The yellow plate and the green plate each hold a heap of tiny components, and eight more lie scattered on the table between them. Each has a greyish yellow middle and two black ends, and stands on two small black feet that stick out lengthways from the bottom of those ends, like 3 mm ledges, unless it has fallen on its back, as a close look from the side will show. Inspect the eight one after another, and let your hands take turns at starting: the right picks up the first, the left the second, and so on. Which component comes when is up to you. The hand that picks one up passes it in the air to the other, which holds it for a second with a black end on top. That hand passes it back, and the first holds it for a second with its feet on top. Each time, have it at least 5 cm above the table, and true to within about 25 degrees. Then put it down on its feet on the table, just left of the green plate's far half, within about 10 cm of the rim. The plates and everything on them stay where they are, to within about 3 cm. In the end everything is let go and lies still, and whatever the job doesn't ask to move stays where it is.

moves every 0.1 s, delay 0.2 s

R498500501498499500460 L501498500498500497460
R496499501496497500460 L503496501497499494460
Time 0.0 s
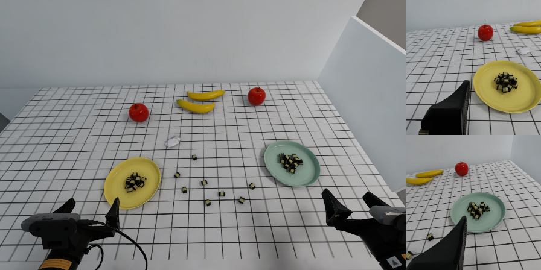C551 R583607290497530595599515498100 L430610288492534594599511504100

R487500504487492498460 L508489505489497483460
R479500508479488497465 L514484510482496474464
R473507511471484495478 L522483518474492466477
R468514513467481493493 L527487524469489463492
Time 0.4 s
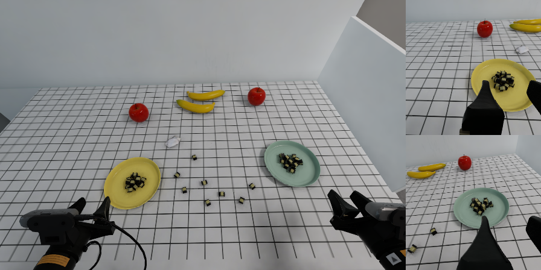C551 R579608292489546588599515505034 L433607290497548588600495507035

R464520515466479490500 L533493531466484463500
R462523516467478488500 L536497535464480465500
R458525518469477486500 L540497540463472466500
R455526519470477485500 L545496542463467466500
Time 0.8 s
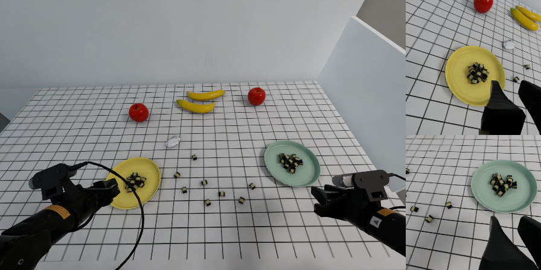C551 R568613296478574564597511522031 L441604299508573568589464528030

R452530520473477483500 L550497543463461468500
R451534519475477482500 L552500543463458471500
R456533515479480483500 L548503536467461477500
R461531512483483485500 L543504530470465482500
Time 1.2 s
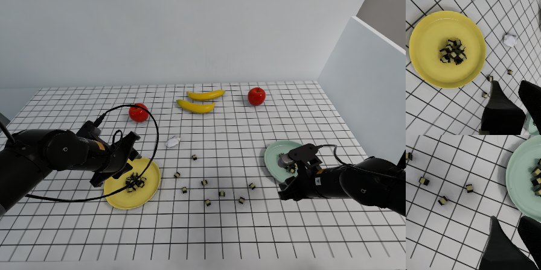C551 R551624303480594529589505545031 L456603315516591539554459574030

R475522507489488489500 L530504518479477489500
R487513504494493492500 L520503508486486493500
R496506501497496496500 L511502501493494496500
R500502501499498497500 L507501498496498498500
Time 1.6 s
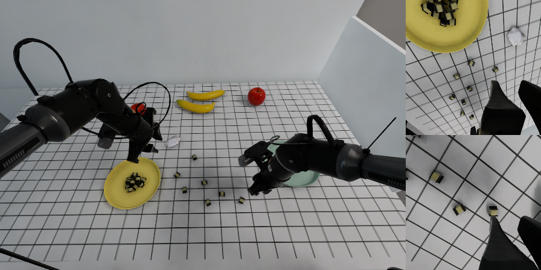C551 R540633306489599512582502558031 L466604324521595521521474594030

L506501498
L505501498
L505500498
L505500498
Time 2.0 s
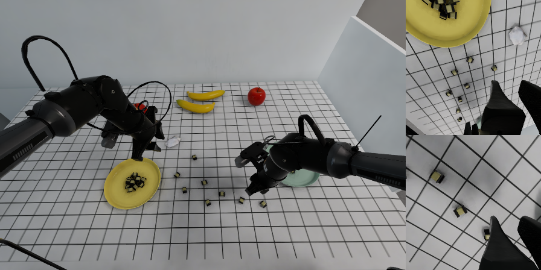C551 R540633306490599512581501558031 L467604324522595521519475595030

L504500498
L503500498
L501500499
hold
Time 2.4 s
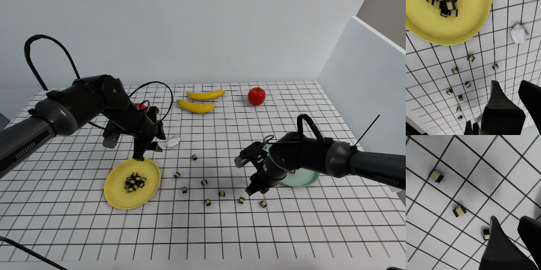C551 R540633306491599511581500559031 L468604324522596519519477595030

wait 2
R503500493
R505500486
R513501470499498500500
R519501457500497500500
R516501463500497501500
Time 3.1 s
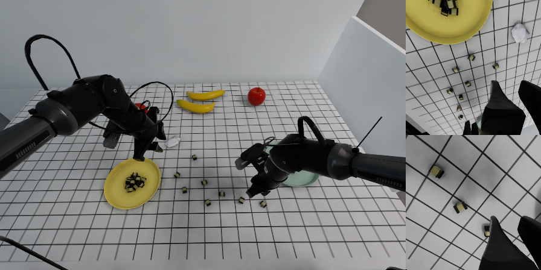C551 R542633300492599510580500560031 L468604324522596519519477595030

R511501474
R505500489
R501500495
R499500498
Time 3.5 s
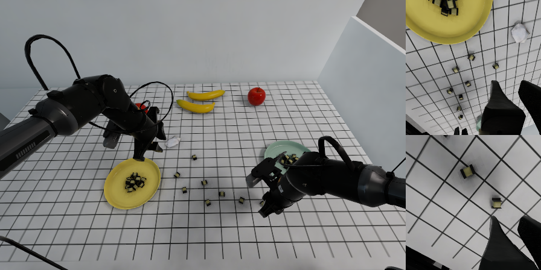C551 R546634292492599509579500561031 L468604324522596519519477595030

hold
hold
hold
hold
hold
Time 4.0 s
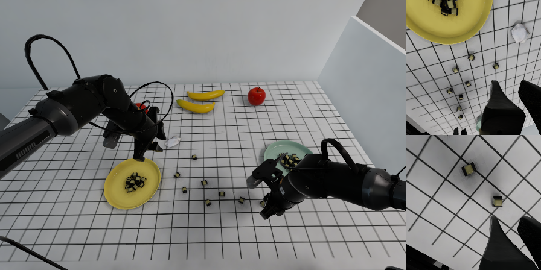C551 R546633292492599510579500562031 L468604324523596519519477595030

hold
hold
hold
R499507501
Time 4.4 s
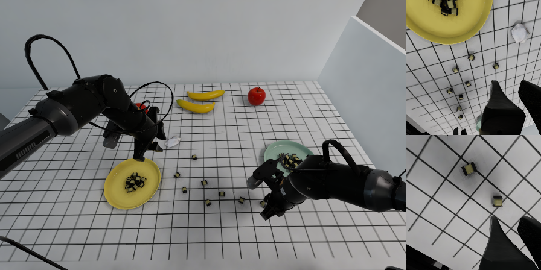C551 R546633292491599510579500562031 L468604324523596519519477595030

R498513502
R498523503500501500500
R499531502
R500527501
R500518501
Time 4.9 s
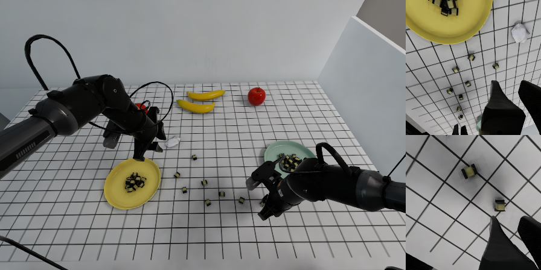C551 R545640292490599511580501561031 L468604324523596519519477595030

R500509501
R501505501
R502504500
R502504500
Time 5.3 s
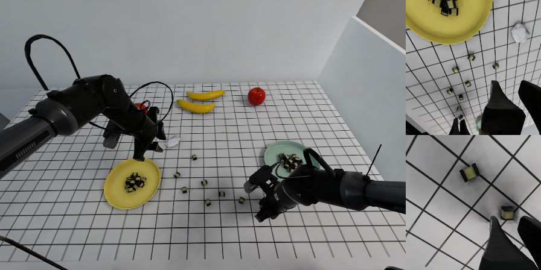C551 R545643293490599511580502560031 L468604324523596519519477595030

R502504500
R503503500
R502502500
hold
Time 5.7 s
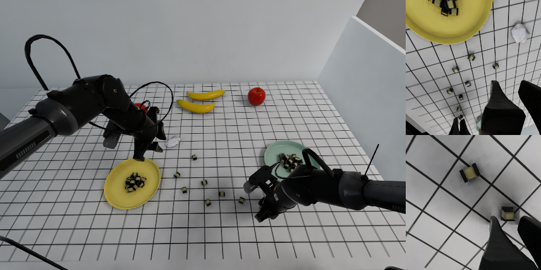C551 R545643293490599511580501560031 L468604324523596519519477595030

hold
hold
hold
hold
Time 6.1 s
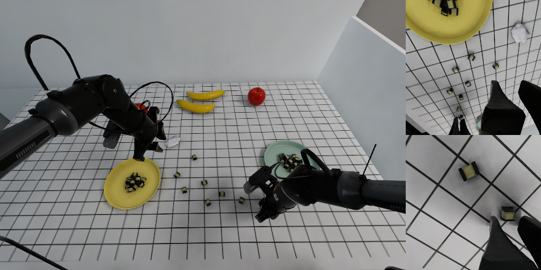C551 R545644293491599511579501561031 L468604324523596519519477595030

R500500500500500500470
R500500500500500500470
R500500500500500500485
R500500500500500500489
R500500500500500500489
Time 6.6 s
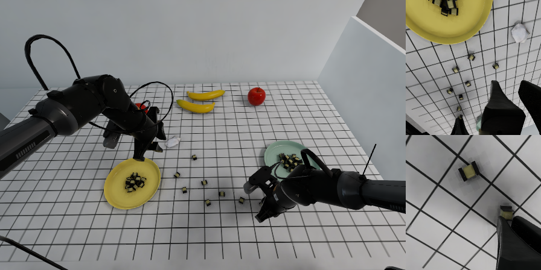C551 R545644293491599511579501561012 L468604324523596519519477595030

R500500500500500500489
R500494500
R500488500
R484474512509494504490
R467460525519488510490
R443461542530481518490
R427467553536478524490
